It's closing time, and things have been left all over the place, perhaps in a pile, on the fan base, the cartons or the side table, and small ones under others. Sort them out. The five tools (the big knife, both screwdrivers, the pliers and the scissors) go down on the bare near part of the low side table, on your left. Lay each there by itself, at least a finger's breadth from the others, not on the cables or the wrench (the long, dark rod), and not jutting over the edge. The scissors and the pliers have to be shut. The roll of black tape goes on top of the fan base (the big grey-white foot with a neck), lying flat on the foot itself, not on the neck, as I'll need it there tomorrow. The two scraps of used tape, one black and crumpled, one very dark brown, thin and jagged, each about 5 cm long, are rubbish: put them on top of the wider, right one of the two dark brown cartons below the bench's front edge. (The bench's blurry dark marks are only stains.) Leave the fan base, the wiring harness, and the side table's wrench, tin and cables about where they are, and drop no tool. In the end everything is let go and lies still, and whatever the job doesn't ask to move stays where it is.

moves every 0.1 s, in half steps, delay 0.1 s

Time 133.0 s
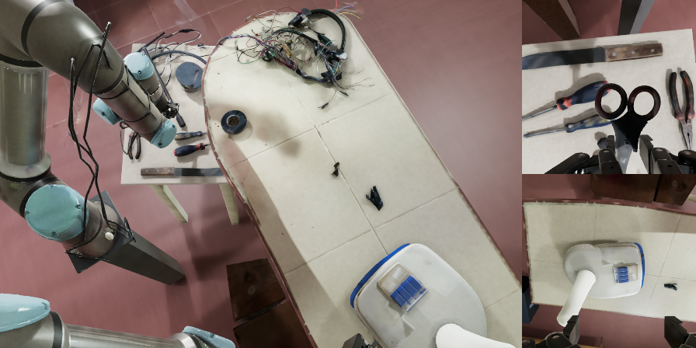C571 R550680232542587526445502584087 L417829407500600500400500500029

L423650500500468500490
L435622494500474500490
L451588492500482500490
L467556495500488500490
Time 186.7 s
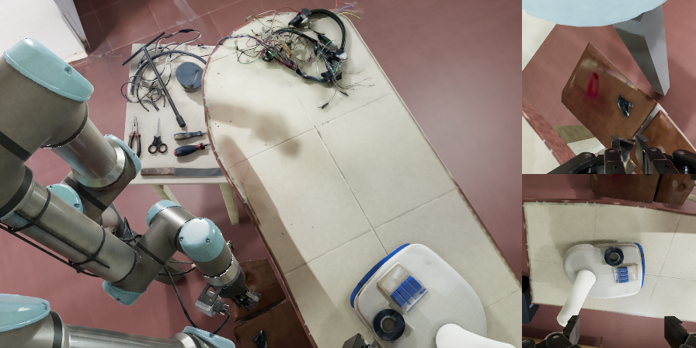C571 R550680232542587526445502584087 L491774257524590463416538538020

L564572460495524482490
L574596455495530478490
L578620458494534472490
L574640463494538470490
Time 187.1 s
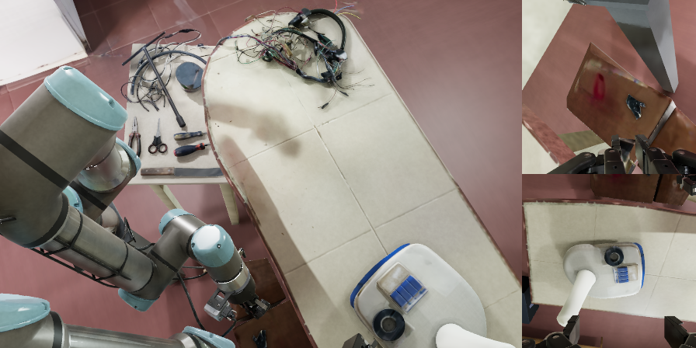C571 R550680232542587526445502584087 L499783252527587459423545546020

L565654470496540466490
L551664481496540466490
L536664492497538465490
L521658501497536467490
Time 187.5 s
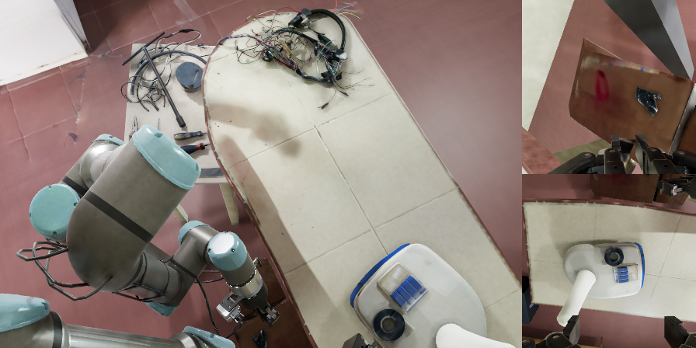C571 R550680232542587526445502584087 L507802249531582452439556556020

L506642509498532470490
L497620512500526474490
L494588513499518480490
L493558510499512487490
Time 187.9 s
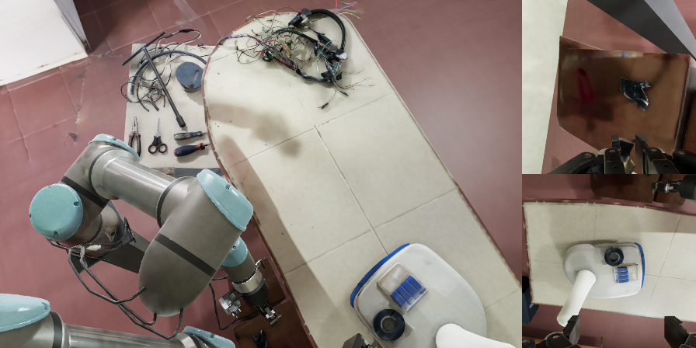C571 R550680232542587526445502584087 L508818249535578448454563563020

L496534507500506493490
L497518505
L499510504
L501504503
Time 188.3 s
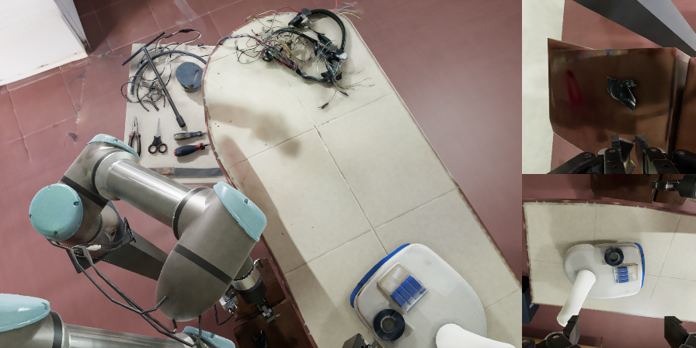C571 R550680232542587526445502584087 L507822250535577447457564564020

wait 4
L504508493
L510518485
L514526478
L516530472
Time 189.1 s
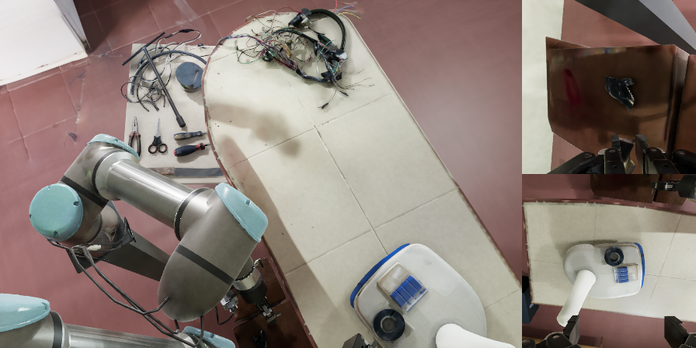C571 R550680232542587526445502584087 L508823250536577447458564564020

L515530474
L511526479
L507524485
L504516491500500500514
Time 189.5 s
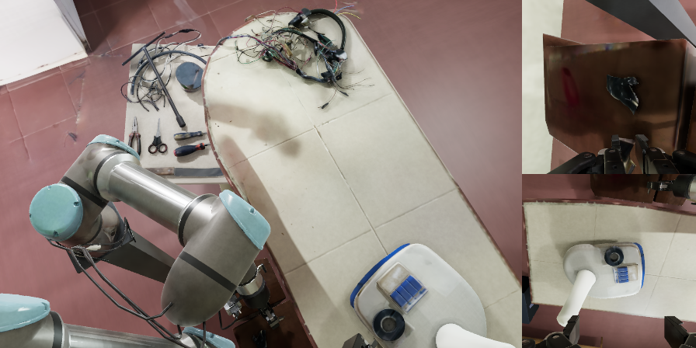C571 R550680232542587526445502584087 L510827247536577447458564564020

L501512496500500500513
L499506497500500500513
L499502497500500500513
L499500497500500500512
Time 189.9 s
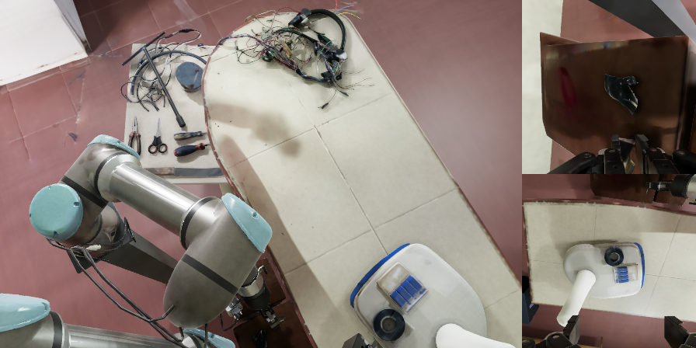C571 R550680232542587526445502584087 L510828247536577447458564564034

hold
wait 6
L496490507
L491482513
L487472520
